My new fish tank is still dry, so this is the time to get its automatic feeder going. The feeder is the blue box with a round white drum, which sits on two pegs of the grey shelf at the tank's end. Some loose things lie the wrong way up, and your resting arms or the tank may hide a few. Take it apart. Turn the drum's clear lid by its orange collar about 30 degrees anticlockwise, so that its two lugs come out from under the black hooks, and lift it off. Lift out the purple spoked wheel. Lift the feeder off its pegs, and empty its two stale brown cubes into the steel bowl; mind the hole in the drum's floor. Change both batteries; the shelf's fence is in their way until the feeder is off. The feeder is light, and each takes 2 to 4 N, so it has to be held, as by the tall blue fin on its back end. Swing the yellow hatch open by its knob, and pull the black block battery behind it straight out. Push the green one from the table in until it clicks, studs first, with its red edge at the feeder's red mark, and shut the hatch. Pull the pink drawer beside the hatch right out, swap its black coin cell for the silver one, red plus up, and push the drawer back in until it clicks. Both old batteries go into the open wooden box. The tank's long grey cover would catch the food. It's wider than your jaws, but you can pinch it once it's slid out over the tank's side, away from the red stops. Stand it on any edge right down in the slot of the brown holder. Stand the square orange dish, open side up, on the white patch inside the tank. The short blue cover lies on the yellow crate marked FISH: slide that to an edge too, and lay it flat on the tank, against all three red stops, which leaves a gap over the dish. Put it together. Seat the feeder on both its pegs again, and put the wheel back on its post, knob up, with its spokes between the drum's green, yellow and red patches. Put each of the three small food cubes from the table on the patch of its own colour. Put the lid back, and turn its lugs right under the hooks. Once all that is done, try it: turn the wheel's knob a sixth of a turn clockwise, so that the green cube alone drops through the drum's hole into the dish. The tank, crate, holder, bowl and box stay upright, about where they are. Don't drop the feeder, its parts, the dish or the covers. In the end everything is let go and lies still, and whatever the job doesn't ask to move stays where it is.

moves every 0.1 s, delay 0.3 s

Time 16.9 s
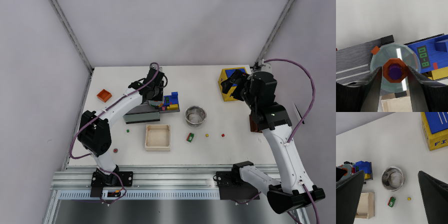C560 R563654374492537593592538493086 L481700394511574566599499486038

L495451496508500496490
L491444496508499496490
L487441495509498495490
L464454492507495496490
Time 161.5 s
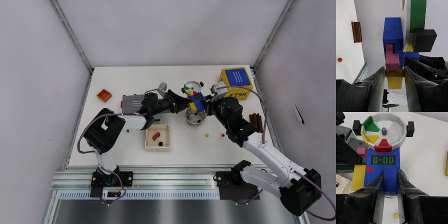C560 R537679374460524589591501540016 L523686375591500542500400500029

R496501498 L501502499
R496501498 L500502499
R496500498 L500502499
R496501498 L500502499
R496500498
R497501498
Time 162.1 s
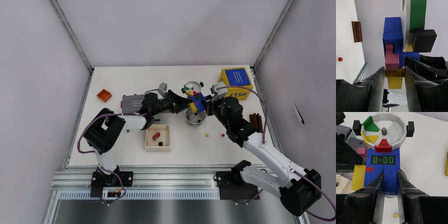C560 R537679373460524588591501541016 L523686374591500542500400500029

R496500499
R496500499 L500501500500499500532
R496500499 L500501500499499500532
R496500499 L499501500499499499530
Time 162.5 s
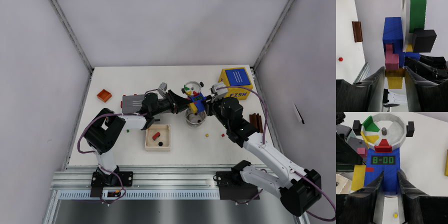C560 R537679373460524588591501541016 L523686374591500542500400499029

R512502506499507498490 L495494504500498497500
R515503507499509498490 L492491507501498497500
R514503507499509498490 L493491506501498497500
R514503507499509498490 L494492505501498497500
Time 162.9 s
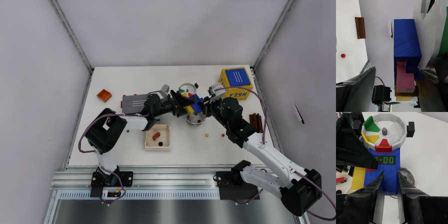C560 R532678371451523584587503550016 L525688372592503540503400501059

R514503507499508498490 L495492504501498497500
R513503506499508497490 L497492502501499497500
R511503505499507497490 L498493500
R510503504499506498490 L499495499
R512502506500502498490 L490500492500501500500
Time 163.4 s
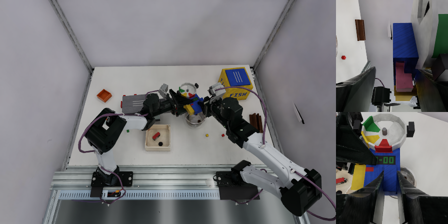C560 R533678371451523584587503549016 L524688374591502541502400501059

R515500507500499499490 L482505486499502502500
R519498513 L469510485498503510500
R517495515502496499490 L462509487498505516500
R512491531504495499490 L459511491500507523500
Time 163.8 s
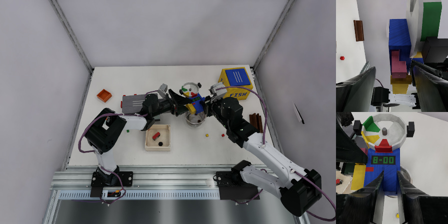C560 R536679373457524587590502544016 L523689373591502542501400501059

R506489546505494499490 L459517490500509529500
R502488561507495500490 L461523489499510533495
R502488567510495500490 L461520490499511534495
R501500565512495500490 L457516491501511535494
